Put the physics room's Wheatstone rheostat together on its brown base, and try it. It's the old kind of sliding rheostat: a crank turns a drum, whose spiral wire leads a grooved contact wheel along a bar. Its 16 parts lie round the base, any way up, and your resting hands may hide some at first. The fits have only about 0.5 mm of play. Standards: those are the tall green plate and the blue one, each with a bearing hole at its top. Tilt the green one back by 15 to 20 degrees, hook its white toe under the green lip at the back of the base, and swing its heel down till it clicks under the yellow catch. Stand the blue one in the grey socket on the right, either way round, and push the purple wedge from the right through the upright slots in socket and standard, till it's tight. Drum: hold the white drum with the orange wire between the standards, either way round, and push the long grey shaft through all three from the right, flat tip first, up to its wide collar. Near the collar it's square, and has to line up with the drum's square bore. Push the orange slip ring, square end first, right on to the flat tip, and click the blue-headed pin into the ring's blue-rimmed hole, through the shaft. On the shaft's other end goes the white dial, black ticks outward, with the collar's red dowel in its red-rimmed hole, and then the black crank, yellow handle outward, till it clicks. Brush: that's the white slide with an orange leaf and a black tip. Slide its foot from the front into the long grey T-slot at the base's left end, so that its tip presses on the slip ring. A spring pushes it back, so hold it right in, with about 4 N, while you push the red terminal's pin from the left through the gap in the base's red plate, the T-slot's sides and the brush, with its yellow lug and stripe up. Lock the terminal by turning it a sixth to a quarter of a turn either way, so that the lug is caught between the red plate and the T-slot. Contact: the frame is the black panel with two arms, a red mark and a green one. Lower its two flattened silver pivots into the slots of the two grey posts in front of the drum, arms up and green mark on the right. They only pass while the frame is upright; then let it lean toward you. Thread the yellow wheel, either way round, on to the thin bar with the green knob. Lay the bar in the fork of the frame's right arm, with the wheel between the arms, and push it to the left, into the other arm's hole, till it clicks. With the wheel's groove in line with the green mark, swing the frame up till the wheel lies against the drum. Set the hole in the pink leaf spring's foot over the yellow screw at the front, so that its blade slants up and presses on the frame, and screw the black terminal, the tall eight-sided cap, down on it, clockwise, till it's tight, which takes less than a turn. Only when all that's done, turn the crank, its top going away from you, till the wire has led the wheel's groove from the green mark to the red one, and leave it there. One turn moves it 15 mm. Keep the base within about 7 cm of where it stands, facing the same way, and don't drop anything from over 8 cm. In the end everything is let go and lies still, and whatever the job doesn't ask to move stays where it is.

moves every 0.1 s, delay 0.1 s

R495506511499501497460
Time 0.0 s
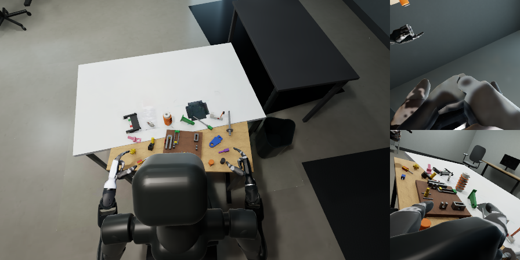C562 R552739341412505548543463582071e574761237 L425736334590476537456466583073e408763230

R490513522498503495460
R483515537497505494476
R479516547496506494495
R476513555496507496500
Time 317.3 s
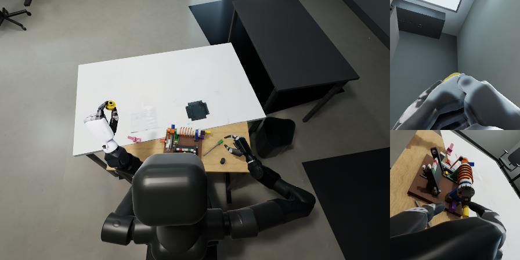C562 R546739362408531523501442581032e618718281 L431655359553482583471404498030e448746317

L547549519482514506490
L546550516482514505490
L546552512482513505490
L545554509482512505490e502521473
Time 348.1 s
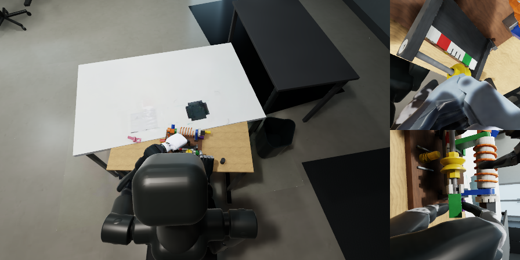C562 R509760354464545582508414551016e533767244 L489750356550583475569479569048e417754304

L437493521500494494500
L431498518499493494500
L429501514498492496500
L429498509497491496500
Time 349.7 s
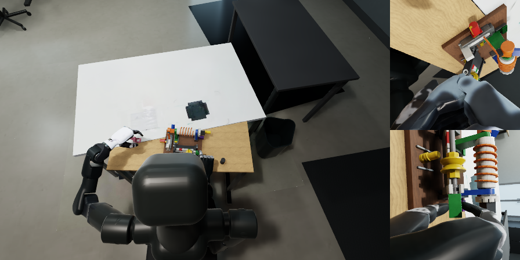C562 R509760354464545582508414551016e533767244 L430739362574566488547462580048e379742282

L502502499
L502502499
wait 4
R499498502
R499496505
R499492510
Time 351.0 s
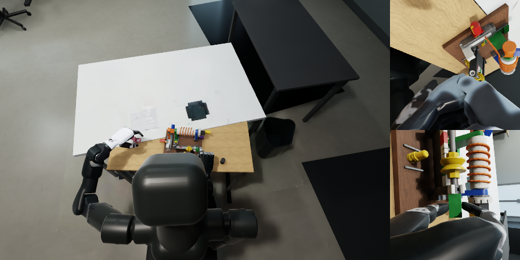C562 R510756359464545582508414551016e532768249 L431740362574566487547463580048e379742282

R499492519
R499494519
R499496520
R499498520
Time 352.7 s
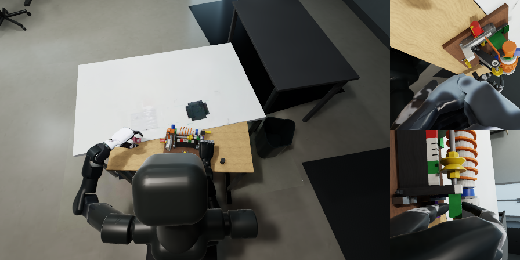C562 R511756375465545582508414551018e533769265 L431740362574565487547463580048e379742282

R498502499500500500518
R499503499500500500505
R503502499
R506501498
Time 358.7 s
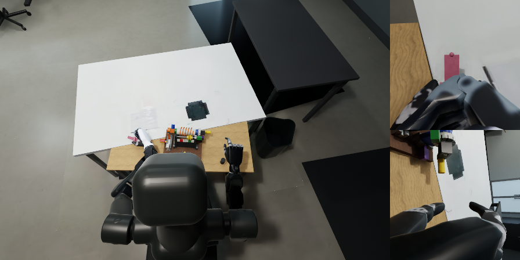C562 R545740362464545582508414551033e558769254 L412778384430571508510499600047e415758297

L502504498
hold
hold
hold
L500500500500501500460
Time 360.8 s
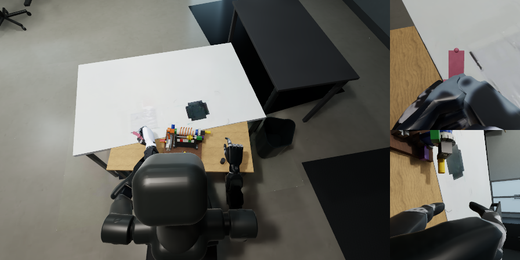C562 R545740362464545582508414551034e558769254 L431763380440576525536498593030e413758295

L558479476502528496490
L553478475503527498490e480490504
L549475477505527499490e475483511
L544472482507527502490
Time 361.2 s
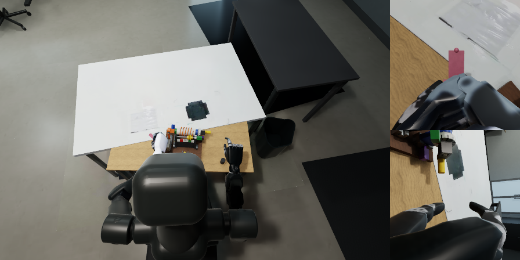C562 R545740362464545582508414551034e558769254 L455758369458579545569495572030e410757295

L540470493510526503490
L541474499510526504490
L541486501507526506490e481467529
L541494502506526506490e482463533
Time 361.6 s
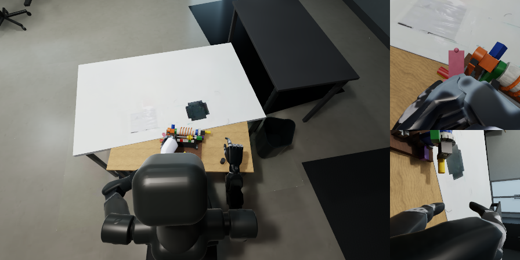C562 R545740362464545582508414551034e558769254 L472750366478572565590490542030e403750300

L537502500504526508490
L535509497502526507490
L531518492499524506490
L525524489498521505490e496480516
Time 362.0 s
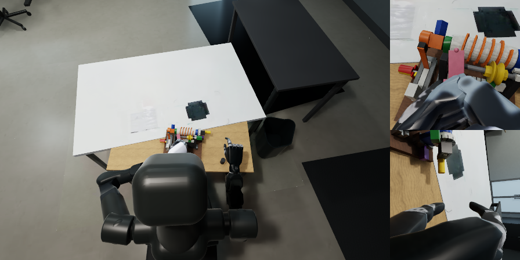C562 R545740362464545582508414551034e558769254 L487754363498570571600497506030e400742308

L515524492498513504490e497485512
L507520497500508503490
L503514501501503501490
L501513501
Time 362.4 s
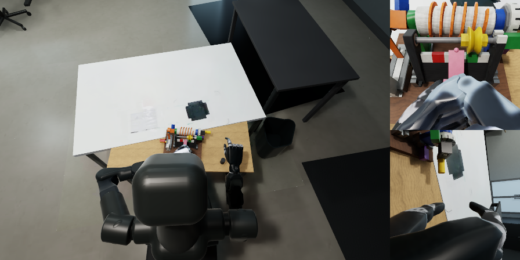C562 R545740362464545582508414551034e558769254 L491763360505572569600501492030e399739310

L501507501
L502504499
L502499500
L502498500
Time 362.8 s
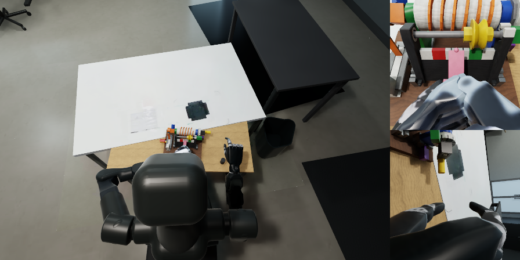C562 R545740362464545582508414551034e558769254 L491765361504572569600501493030e399740309

L502498500
L502498500
L502499500
hold
Le499496503
Le499496503
hold
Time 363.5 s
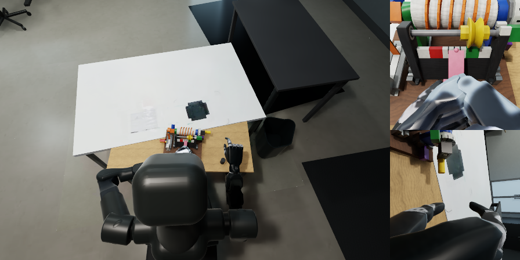C562 R545740362464545582508414551034e558769254 L492766360505572569600501492030e399740309

L498499502
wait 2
L499500502
L497500503
L496501504499499499490
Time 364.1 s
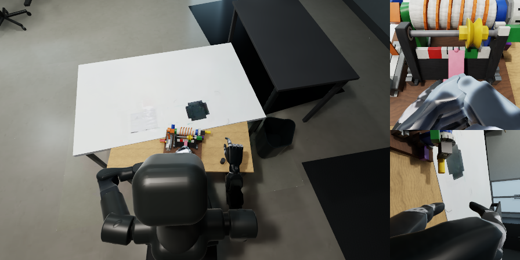C562 R545740362464545582508414551034e558769254 L492765360505572569600500492030e399739310

L496501504
L498504502
L500505500
L501506499
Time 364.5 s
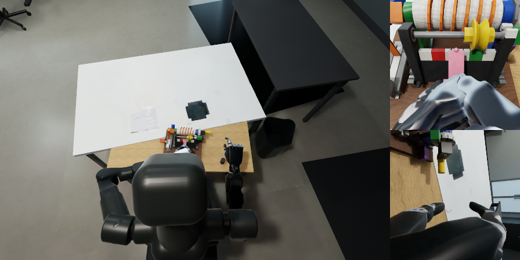C562 R545740362464545582508414551034e558769254 L490766362505572569600500493030e399739310

L501506498
L501508498
L501509498
L501511498
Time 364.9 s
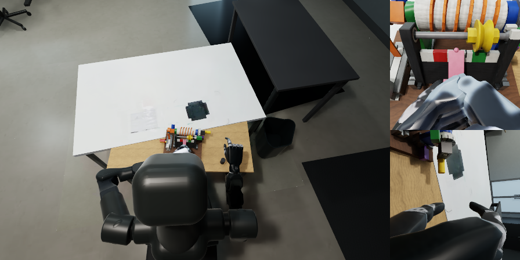C562 R545740362464545582508414551034e558769254 L490767363505571570600499494030e399740309

L500512497
L500514497
L500500500500500500490
L500500500
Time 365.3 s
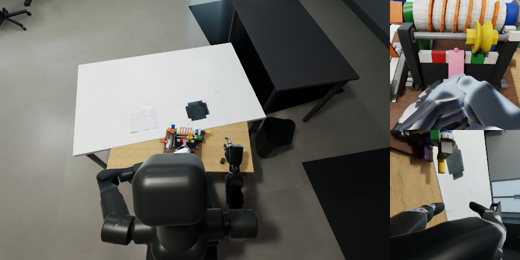C562 R545740362464545582508414551034e558769254 L491767363506571570600498493030e399740309

hold
L500502499
L501502497
L501502496
L501502496
L500503496
L500504496
L500506496
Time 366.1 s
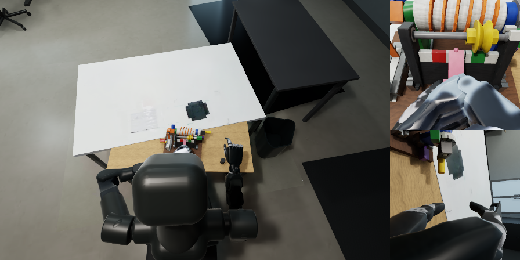C562 R545740362464545582508414551034e558769254 L491767363506571571600498494030e399740309

L501507496
L501509496
L501511495
L501513496
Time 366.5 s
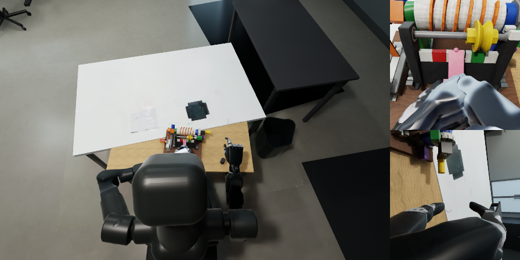C562 R545740362464545582508414551034e558769254 L491767363507570571600497494030e399741308

L501515496
L500500500500500500490
hold
hold
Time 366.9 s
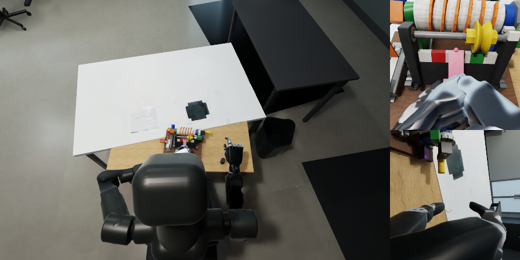C562 R545740362464545582508414551034e558769254 L491767363507569572600496494030e399741308

L500502499
L500503499
L500500498
L500497497
L500497496499501502490
L500497496498503503490
L500498498
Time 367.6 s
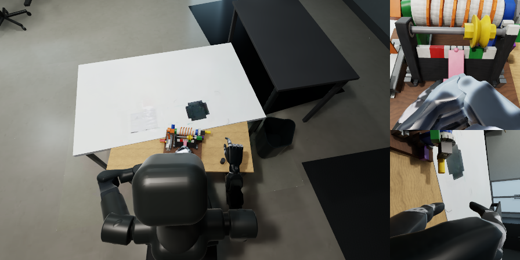C562 R545740362464545582508414551034e558769254 L491768361506572569600499492030e399741308

L499497502
hold
hold
hold
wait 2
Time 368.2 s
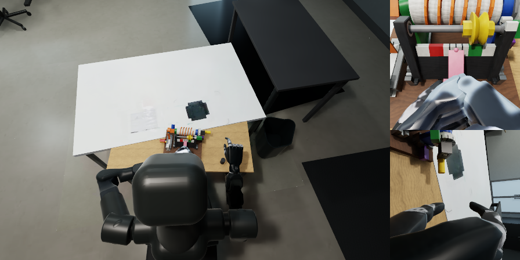C562 R545740362464545582508414551034e558769254 L491768361506572569600499491030e399740309

hold
L500501501
L501504501
L501506500
L501507499
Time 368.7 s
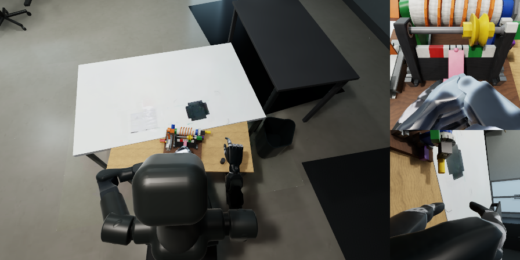C562 R545740362464545582508414551034e558769254 L491768362506571570600500491030e399740309

L501508499
L501510499
L500510499
L501509499
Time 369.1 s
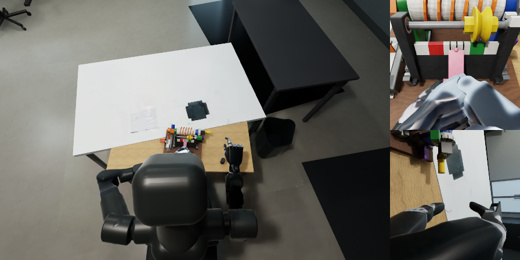C562 R545740362464545582508414551034e558769254 L491770361507571570600500491030e399741308

L501508500
L501508500
L500509499
L500510499
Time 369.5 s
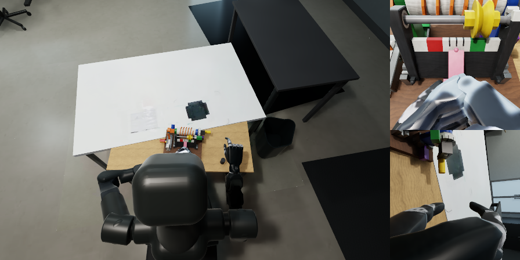C562 R545740362464545582508414551034e558769254 L491771362508570571600498491030e400742308

L500511499
L500500500500500500490
L500500500
hold
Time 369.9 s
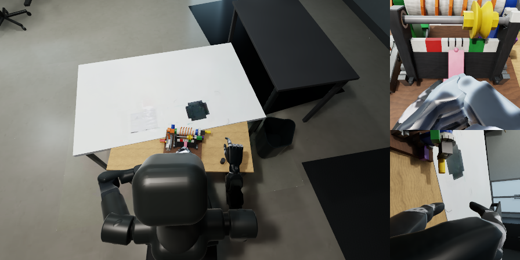C562 R545740362464545582508414551034e558769254 L491771362508570571600498490030e400742307

hold
L500502499
L499503498
L499504496
L500504498
L500505498
L501504497
L500504497
L499504496
L499504496
L498505496
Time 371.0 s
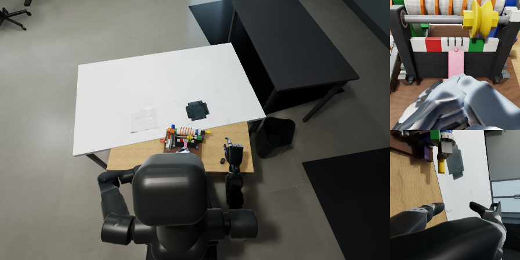C562 R545740362464545582508414551034e558769254 L491772361508570571600498490030e400742307

L497503498
L498502500
L497502501
L498502502
L500501502
L501501502
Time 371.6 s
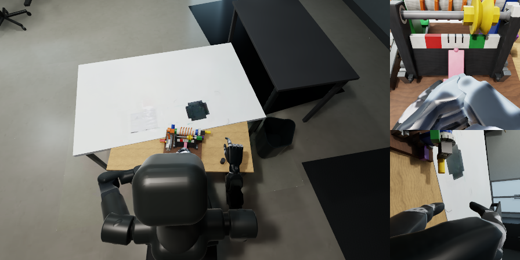C562 R545740362464545582508414551034e558769254 L491772361508570571599498490030e400743307

L502501501
L500501499
L498501499
L499501499
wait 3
L499503499
L499505499
L499506499
L499508498
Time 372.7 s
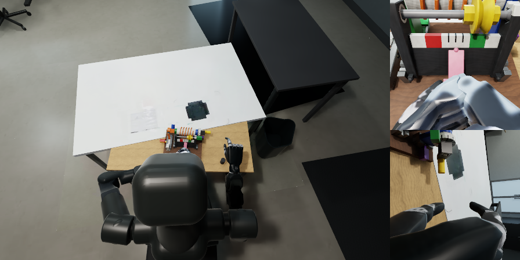C562 R545740362464545582508414551034e558769254 L491773361508570571600498490030e400743306

L499509498
L498509498
L499509498
L499510498
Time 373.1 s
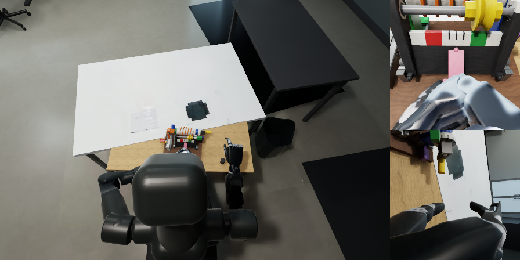C562 R545740362464545582508414551034e558769254 L491774361509569571600497491030e400744306

L499509498
L499507498
L499505498
L498505498
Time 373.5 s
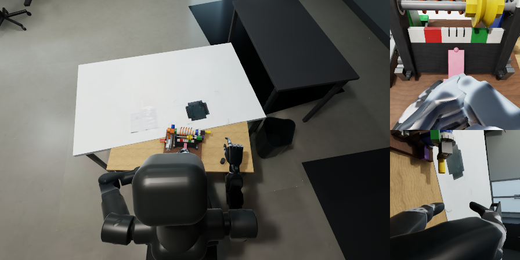C562 R545740362464545582508414551034e559768254 L491775361509569571600497491030e400744306

L499505498
L499504498
L499503498
L500503499
L500503499
L500502499
hold
L499502499
R499498499498492493500 L500502499500500500528
R499496499496485486500 L500502499500500500528
R501495497494482480500 L499502499499500500519
R501493497494482479500 L498497503500500499506
